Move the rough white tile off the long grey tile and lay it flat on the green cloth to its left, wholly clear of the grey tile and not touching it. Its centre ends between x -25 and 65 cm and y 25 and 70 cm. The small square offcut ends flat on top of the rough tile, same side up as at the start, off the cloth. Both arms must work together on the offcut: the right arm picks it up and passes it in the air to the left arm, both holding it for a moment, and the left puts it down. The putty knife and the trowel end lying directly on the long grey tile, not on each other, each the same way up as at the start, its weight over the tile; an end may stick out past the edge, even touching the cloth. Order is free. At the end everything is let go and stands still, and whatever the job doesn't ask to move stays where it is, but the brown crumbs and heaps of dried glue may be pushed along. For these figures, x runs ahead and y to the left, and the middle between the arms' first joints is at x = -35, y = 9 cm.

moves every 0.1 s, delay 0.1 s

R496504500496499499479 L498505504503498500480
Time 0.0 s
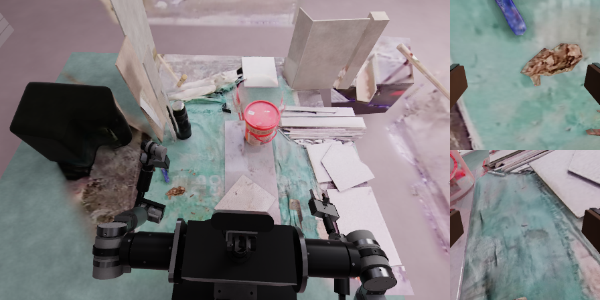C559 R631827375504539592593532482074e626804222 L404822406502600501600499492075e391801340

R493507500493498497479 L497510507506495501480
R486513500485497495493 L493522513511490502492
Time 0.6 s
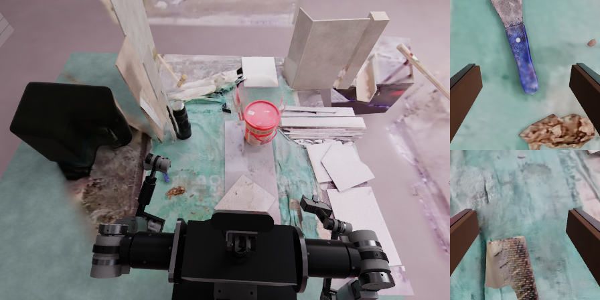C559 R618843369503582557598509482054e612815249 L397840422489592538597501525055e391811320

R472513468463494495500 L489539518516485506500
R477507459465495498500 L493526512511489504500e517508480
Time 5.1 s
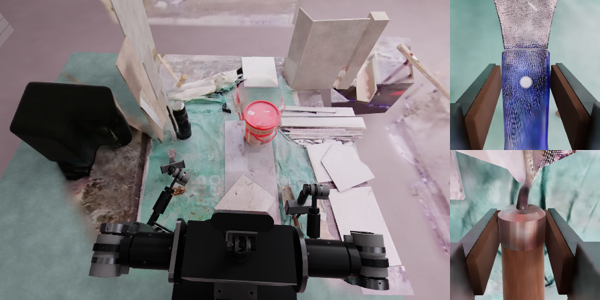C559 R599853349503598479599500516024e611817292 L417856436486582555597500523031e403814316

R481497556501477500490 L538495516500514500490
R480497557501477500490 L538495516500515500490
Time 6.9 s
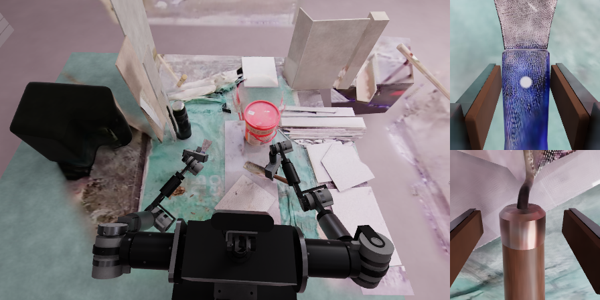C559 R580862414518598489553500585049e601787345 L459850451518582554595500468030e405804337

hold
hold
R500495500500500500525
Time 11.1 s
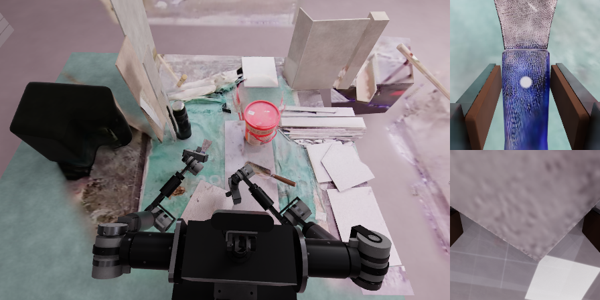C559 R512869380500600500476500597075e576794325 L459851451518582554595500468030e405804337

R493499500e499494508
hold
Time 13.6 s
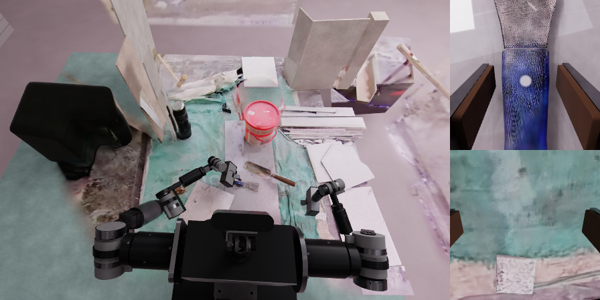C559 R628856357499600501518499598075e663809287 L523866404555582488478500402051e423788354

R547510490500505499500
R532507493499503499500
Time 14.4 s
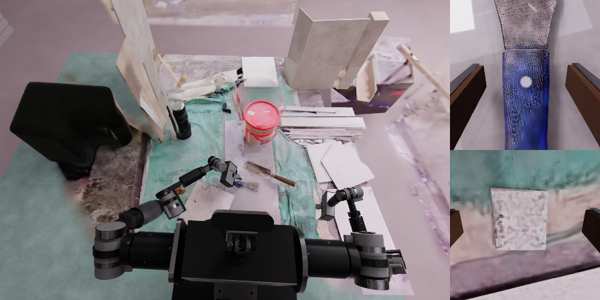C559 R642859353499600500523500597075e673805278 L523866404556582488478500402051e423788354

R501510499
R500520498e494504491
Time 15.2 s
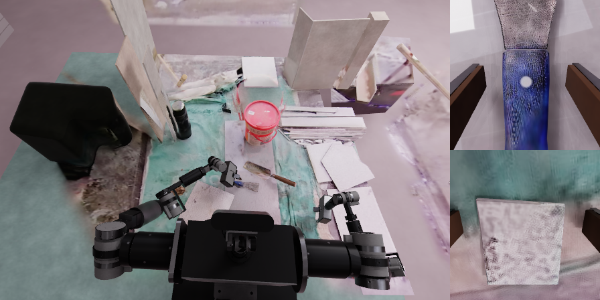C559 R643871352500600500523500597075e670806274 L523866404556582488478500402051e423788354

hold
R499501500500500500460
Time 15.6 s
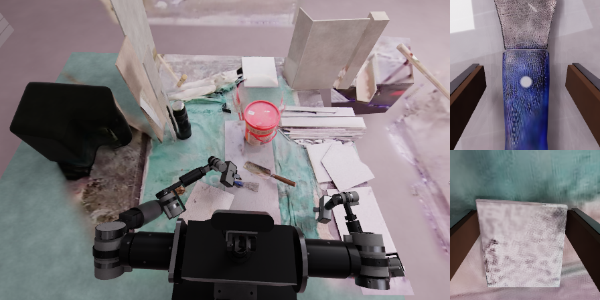C559 R643871352500600500523500597052e670806274 L523866404556582488478500402051e423788354

R500500500500500500460
R500500500500500500460
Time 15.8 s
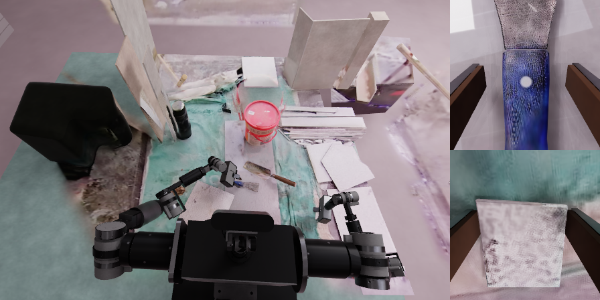C559 R643871352500600500523500597052e670806274 L523866404556582488478500402051e423788354

R500494500 L500494500500500500524
R499488500 L500489500500500500524
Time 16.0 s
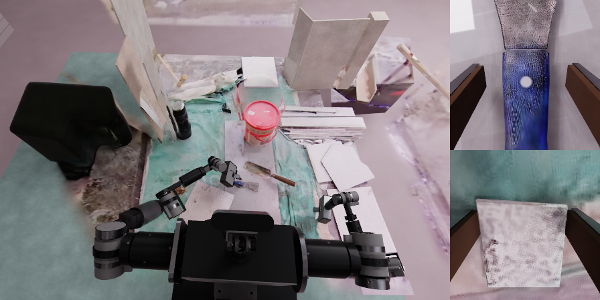C559 R643871352500600500523500597052e670806274 L523864404556582488478500402068e423788355

R496480504 L497486488501501502506
R493472507 L494483476501502504500
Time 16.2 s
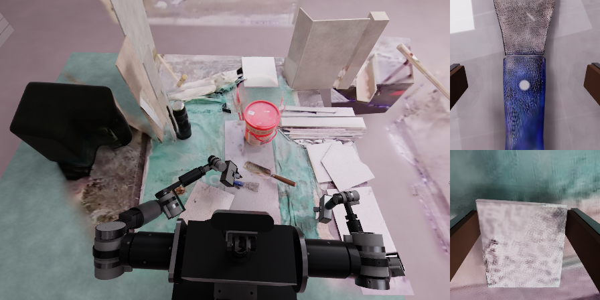C559 R642868352500600500523500597052e670806275 L523862403555583488478500402074e421788354

R493478508 L489489460501504506500
R494487508 L487494449502505508500
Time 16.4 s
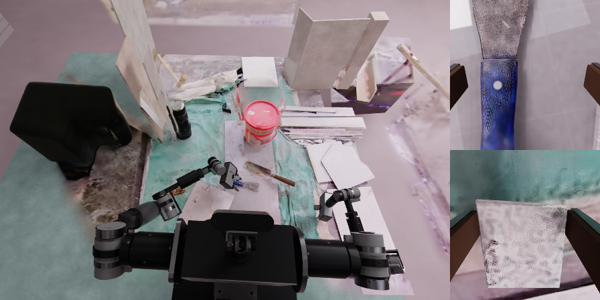C559 R641861354500600500523500597052e670806279 L520858393550586487475500403074e416792352

R497494504 L486497446503506508500e493528468
R499499502 L486498445502506508500e502530461
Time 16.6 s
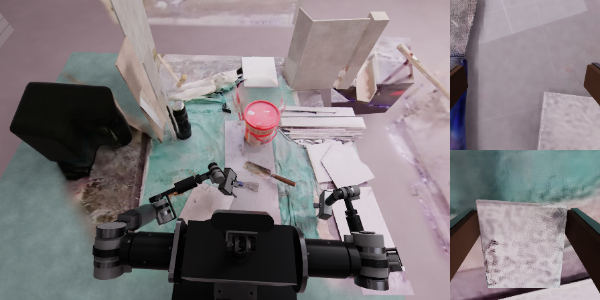C559 R640860355500600500523500597052e670806280 L517858384545589488472501404074e413796348

L490498443501504508500
L488499445503505508500
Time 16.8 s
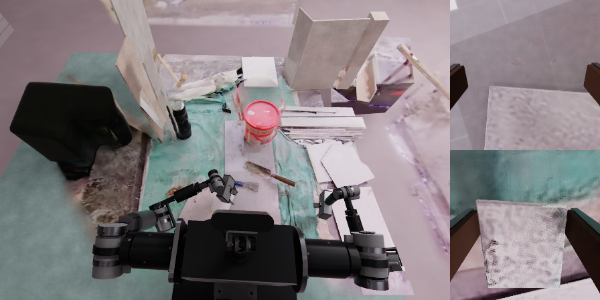C559 R640860355500600500523500597052e670806280 L513857369536592488468500405074e412803339

L489500453503505507500e506521464
L491501460501504506500e513521460
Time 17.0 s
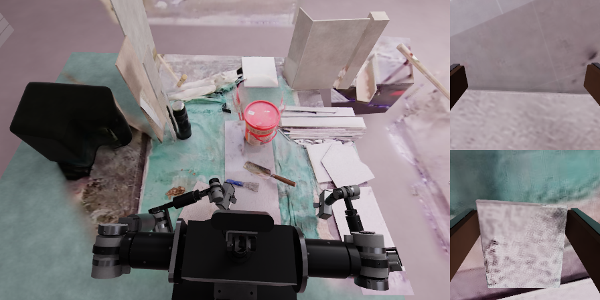C559 R640860355500600500523500597052e670806280 L509857359530595489464501407074e413807332

L497501471500502503500
L498500484501501502500
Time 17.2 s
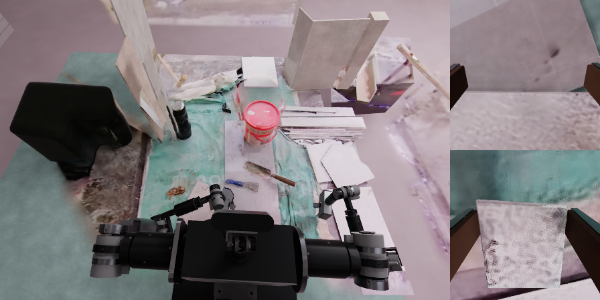C559 R640860355500600500523500597052e670806280 L508857353527596489462500407074e414810327

L498500493e507506485
Le507505487
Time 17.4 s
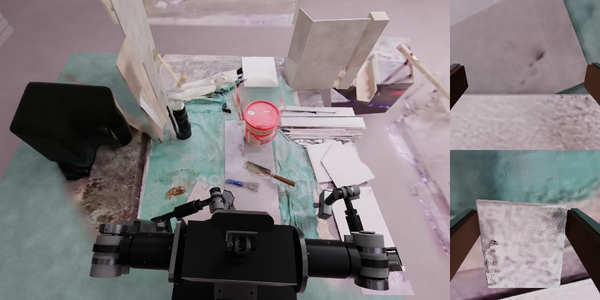C559 R640860355500600500523500597052e670806281 L507857351526596490461501408074e415811324

L501500498
hold
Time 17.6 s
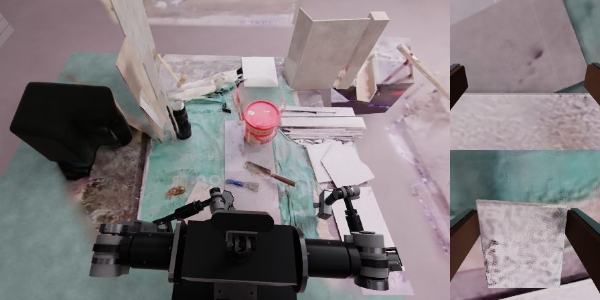C559 R640860355500600500523500597052e670806281 L507857351526596489462500408074e416811322

hold
hold
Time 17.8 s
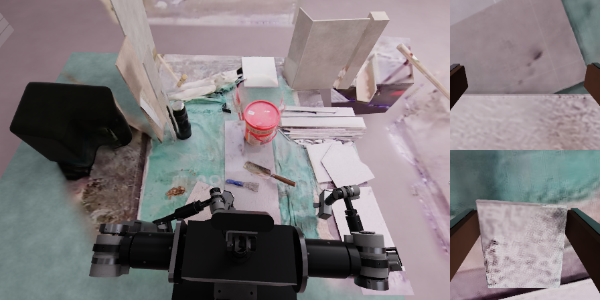C559 R640860355500600500523500597052e670806281 L507857350526596489462500408074e416811322

hold
R495499501500504500490 L501506501
R491498503500508500490 L502512501
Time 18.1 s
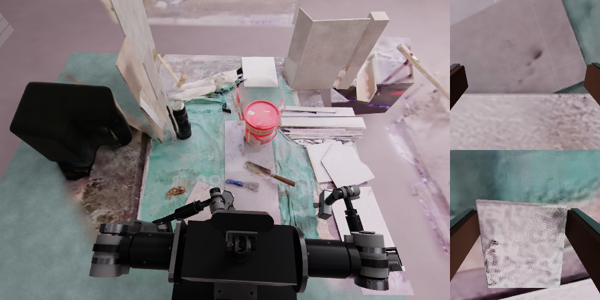C559 R639860355500600500525500597052e669807281 L507858351526596489462500408074e416811322

R480495506500515500490 L502517501e509506482
R471492509500522500490 L501521501e509506482
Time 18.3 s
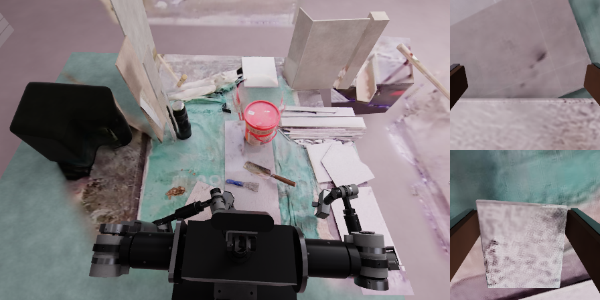C559 R635859357500600500538500593052e664809283 L508862352526596490461501408074e417812320

R463490512501526501490 L499517499
R460490513501530501490 L495512501
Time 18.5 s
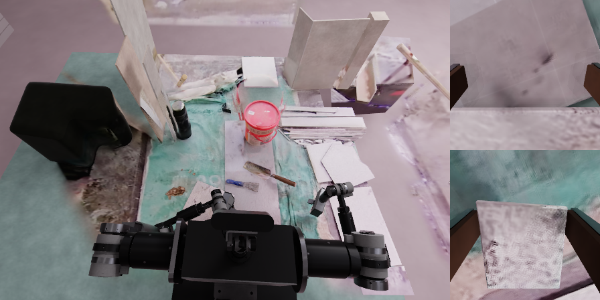C559 R628857359500600500556500583052e656812287 L508866351527596489462501408074e417813317

R458490513500531500490 L490506502e497504491
R456490514500531500490 L485502504e496504489
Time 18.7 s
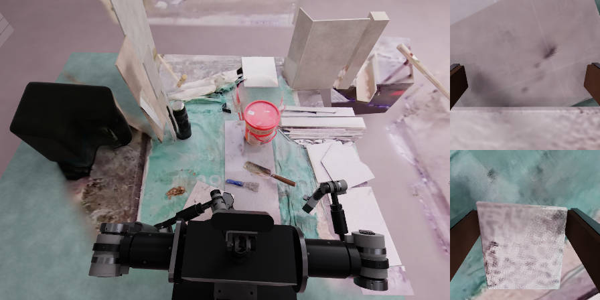C559 R619854362501600500575499566052e645814292 L506867352526596490461500408074e416814316

R456491514501532501490 L478501505
R457491513501532501490 L472500507
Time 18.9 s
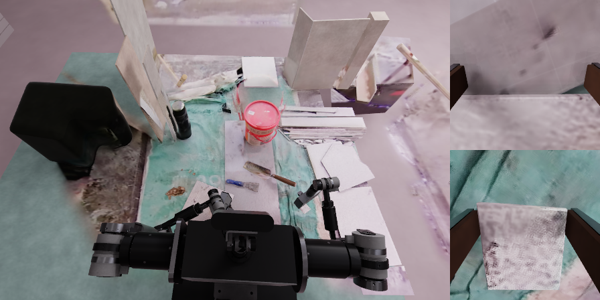C559 R612853365501600500586499550052e637815295 L503867353527596489461501408074e415814315

R457492513500531501490 L475503507
R457493513500531500490 L480504506e492503491
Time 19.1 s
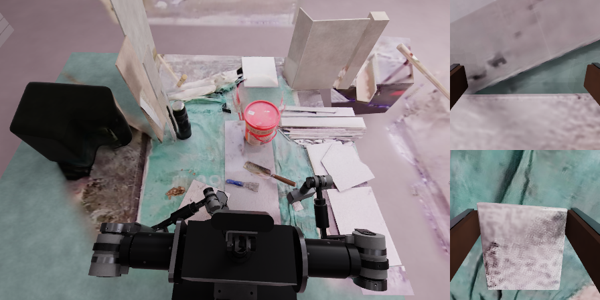C559 R601851369501600500598499520052e623816299 L496868355527596489462500408074e410815314

R457493512500531500490 L480504505e494504489
R458493512500530501490 L482505504
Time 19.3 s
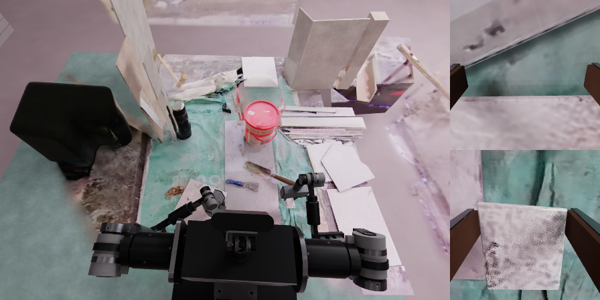C559 R594850371501600500600499501052e614815301 L493868356527596489461501408074e409815313

R462494511500528501490 L475503506
R464495510500526501490 L469501508
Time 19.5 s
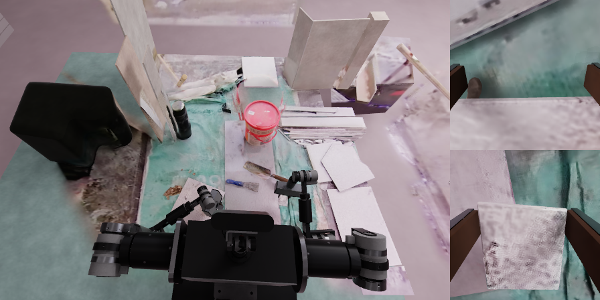C559 R584848375501600500596499472052e601812304 L487869358527596489462500408074e404816312

R467496509500523500490 L477501507
R469496509500521500490e478491508 L484501504
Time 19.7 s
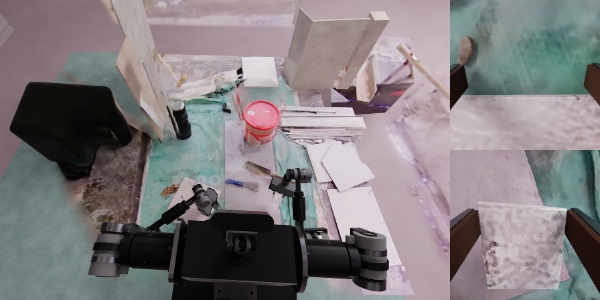C559 R577847378501600500589499455052e594810305 L482869360527596489461500408074e401816312

R475497507500518501490e488493509 L492500502
R481498506500514500490 L498500501
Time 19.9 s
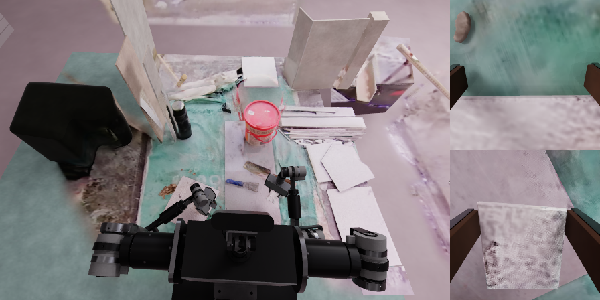C559 R572847379500600500583500444052e591809307 L480869360527596489462500408074e399816312

R482499506500514500490
R481498505500514500490
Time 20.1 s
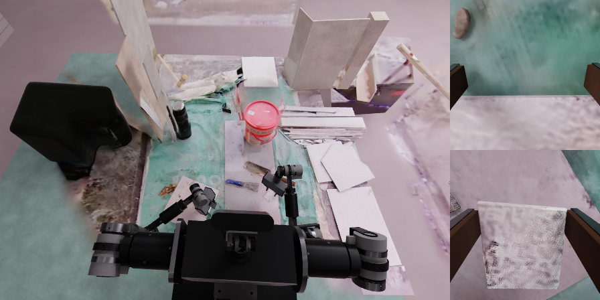C559 R568847381501600500576500435052e588807308 L480869360527596489462500408074e399816313

R481498505500514500490e496495509 Le504501496
R480498506500515500490e500496511 Le504501496
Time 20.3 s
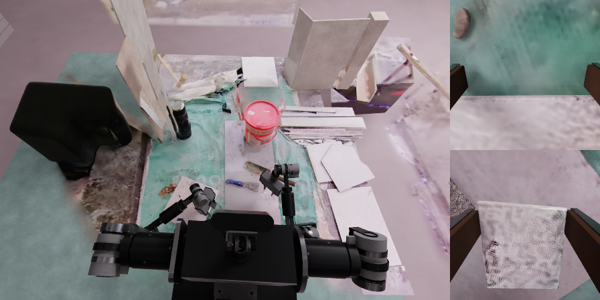C559 R562846382500600500566500425052e585805309 L479869360526596489462500408074e400816312

R481499507500515500490
R478499507500515500490
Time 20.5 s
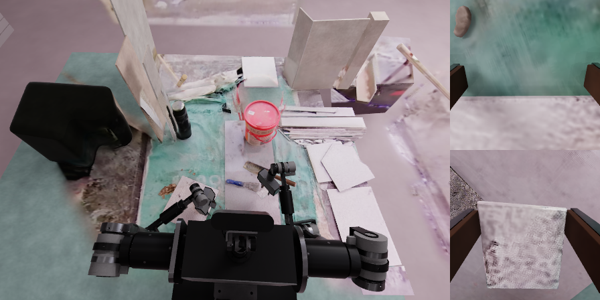C559 R559846384501600500556500417052e583804311 L479869360526596489462500408074e400816312

R478498506500517500490
R477498506500517501490e497493511
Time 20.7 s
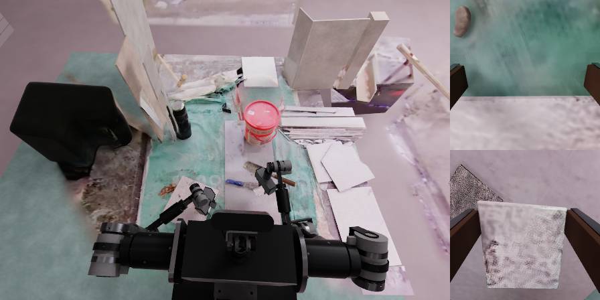C559 R554846386501600500544500410052e580802313 L479869360526596489462500408074e400816312

R476499506500517500490e501494515
R479499508500517499490
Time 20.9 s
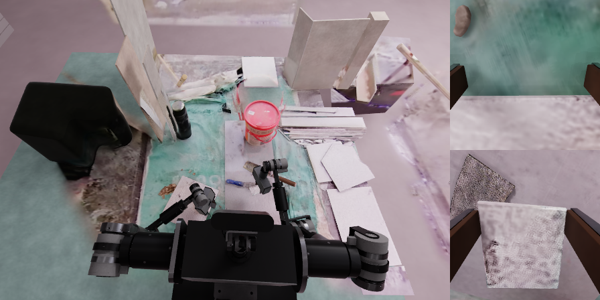C559 R550846387500600500534500406051e579800314 L479869360526596489462500408074e400816312

R483499506500513500490
R488499504500509500490
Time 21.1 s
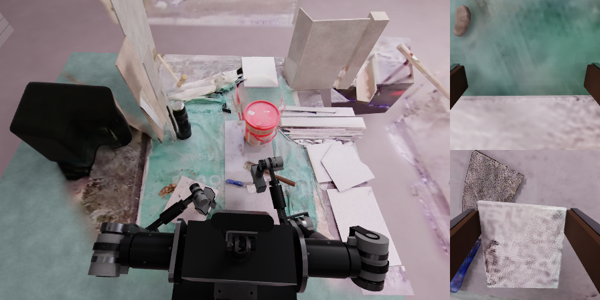C559 R545846389501600500523499403051e577798316 L479869360526596489462500408074e400816312

R494499501500504500490e507500508
Re511503507
